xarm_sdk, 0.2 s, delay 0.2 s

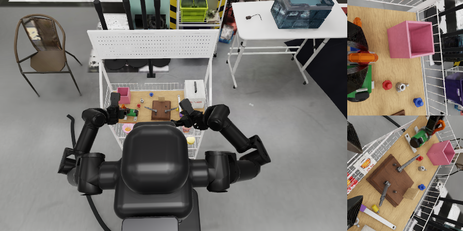R 420 -98 181, 52 48 -71, 68 -73 0, 70. L 529 232 97, 65 -9 -76, -14 -99 0, 26. Camera -196 -49 1268, 50 -3 -87, -3 -100 2
right.set_servo_cartesian([420.1, -98.1, 180.7, 179.9, -44.8, 42.9])
right.set_gripper_position(631)
left.set_servo_cartesian([528.7, 232.1, 96.6, 179.9, -41.0, -8.2])
left.set_gripper_position(233)

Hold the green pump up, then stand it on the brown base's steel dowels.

right.set_servo_cartesian([435.3, -59.7, 188.7, 178.0, -46.7, 52.7])
right.set_gripper_position(628)
left.set_servo_cartesian([532.0, 231.4, 132.4, 179.5, -41.8, -7.8])
left.set_gripper_position(0)
